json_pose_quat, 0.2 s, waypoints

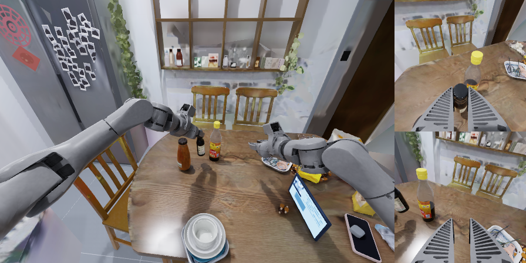R 653 -246 212, 84 10 -53, 21 -96 16, 35. L 718 15 222, 65 -41 -64, -52 -86 2, 31. Base. Camera 50 27 671, 84 0 -54, 0 -100 0
{"right": {"position": [0.653, -0.246, 0.212], "rotation": [0.017, 0.866, 0.132, 0.483], "gripper": 0.035}, "left": {"position": [0.718, 0.015, 0.222], "rotation": [0.124, 0.873, -0.239, 0.406], "gripper": 0.031}, "base": [0.000, 0.000, 0.000]}

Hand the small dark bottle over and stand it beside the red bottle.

{"right": {"position": [0.657, -0.256, 0.209], "rotation": [0.018, 0.870, 0.110, 0.481], "gripper": 0.036}, "left": {"position": [0.726, 0.019, 0.214], "rotation": [0.117, 0.878, -0.235, 0.401], "gripper": 0.000}}
